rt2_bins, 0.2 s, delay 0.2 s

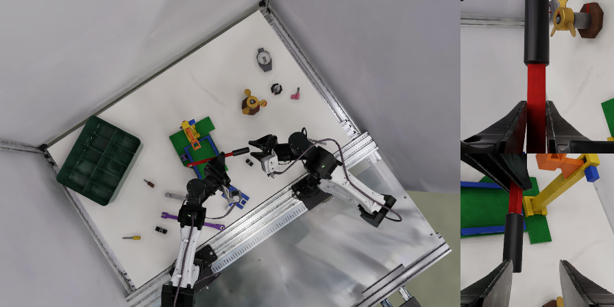R 247 -138 281, 51 79 -33, 81 -32 49, 40. L 281 -38 236, 18 -93 -33, -34 25 -91, 14. Camera 205 -15 1425, 6 -4 -100, -56 -83 0

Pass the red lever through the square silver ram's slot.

0 128 128 128 128 128 128 137 126 125 128 129 128 127 255
